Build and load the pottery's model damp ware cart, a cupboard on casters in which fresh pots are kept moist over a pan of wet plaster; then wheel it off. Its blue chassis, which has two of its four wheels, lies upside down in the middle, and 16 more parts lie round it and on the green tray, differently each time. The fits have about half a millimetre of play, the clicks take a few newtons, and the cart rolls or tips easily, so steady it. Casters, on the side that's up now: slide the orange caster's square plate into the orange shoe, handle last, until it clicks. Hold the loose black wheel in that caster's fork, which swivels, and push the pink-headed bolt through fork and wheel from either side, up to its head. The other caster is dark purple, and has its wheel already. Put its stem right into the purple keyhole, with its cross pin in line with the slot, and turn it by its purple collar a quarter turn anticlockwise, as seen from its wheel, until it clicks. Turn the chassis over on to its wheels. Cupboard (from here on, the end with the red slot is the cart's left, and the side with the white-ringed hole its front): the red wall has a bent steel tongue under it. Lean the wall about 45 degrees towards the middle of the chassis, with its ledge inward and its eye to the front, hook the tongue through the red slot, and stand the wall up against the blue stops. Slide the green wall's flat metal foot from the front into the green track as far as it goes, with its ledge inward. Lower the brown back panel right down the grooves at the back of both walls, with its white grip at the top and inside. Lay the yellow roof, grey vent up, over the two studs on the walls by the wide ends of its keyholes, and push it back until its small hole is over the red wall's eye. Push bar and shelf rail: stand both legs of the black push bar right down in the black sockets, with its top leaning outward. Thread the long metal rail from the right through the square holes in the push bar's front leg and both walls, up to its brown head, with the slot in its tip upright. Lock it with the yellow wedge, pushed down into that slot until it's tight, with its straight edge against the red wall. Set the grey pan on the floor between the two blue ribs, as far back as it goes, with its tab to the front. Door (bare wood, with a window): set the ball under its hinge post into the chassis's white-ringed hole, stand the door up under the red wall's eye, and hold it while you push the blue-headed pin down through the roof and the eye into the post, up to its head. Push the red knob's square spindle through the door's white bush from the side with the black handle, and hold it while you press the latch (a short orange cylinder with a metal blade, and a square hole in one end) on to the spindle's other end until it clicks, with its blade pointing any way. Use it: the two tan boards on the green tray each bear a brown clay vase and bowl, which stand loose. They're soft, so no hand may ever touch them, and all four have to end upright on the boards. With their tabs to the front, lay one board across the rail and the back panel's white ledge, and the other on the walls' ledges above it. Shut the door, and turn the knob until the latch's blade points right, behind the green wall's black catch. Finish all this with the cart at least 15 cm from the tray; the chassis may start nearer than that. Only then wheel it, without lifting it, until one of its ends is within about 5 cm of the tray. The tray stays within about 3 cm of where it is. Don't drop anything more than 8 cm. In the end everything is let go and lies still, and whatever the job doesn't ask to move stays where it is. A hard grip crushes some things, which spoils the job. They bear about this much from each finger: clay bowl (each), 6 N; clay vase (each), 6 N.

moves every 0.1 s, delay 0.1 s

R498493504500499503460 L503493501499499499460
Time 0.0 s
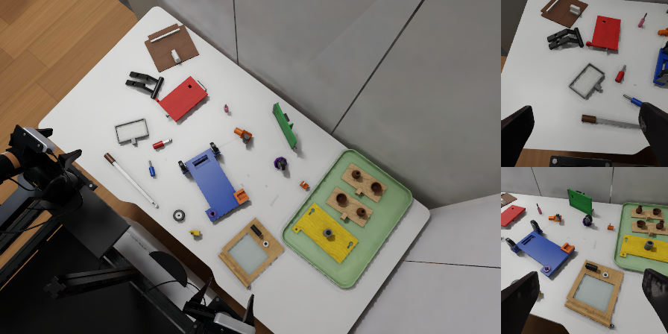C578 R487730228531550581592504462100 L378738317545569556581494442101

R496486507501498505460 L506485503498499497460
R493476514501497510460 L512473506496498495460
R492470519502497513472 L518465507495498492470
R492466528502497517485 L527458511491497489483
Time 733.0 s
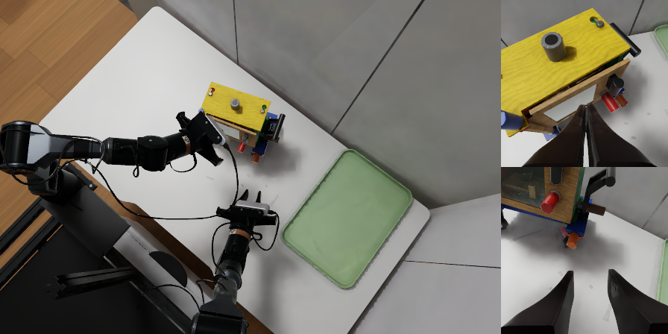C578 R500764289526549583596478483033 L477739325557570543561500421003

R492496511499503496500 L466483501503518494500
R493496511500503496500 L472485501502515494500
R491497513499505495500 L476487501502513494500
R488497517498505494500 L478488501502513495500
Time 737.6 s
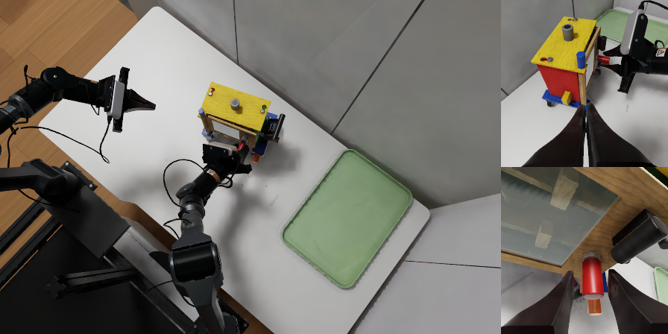C578 R492768323556545570580450468033 L436729338585553497495501400003

R500499501501501501467
R500499501501501501467
R501500500500501501481
R501500500500501501483
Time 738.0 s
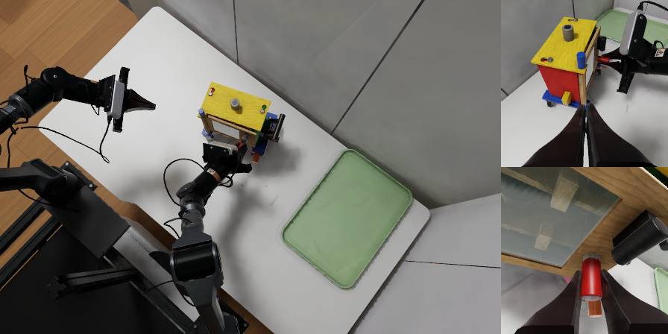C578 R492768324556545570580450468017 L436729338585553497495501400003

R501500500500500501483
R500500499500500501483
R501499500
R501499502501498500490
R502499503
R502499503501497500490
R502500502500496500490
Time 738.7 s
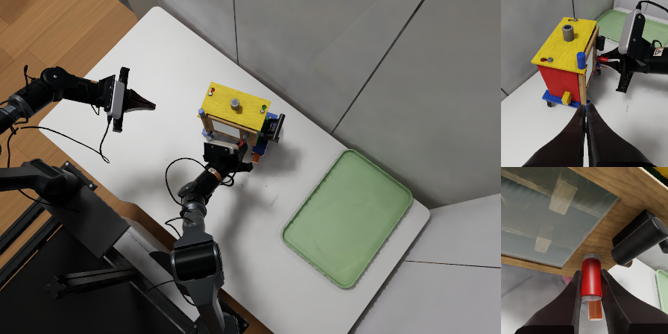C578 R493768324555545571581450469017 L436729338585553497495501400003

R502500502500496500490
hold
hold
R500500498
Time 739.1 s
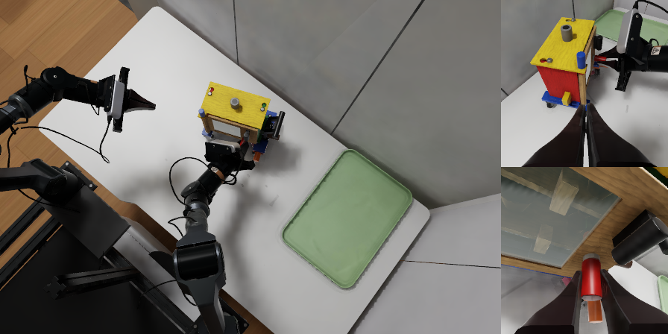C578 R494768326553544573582450472017 L436729338585553497495501400003

R499500497
R499499498
R500500498
R500500498
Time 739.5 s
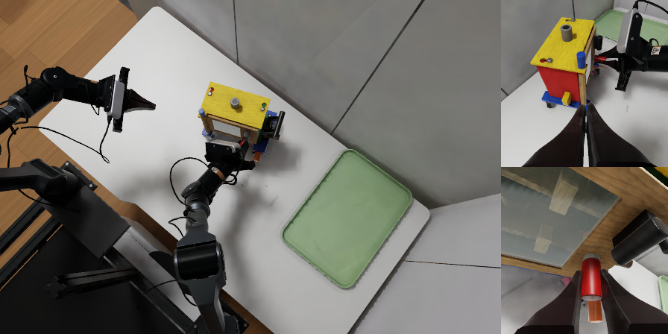C578 R494768326552544573582450472017 L436729338585553497495501400003

R500500498
R500499498
R500499498
hold
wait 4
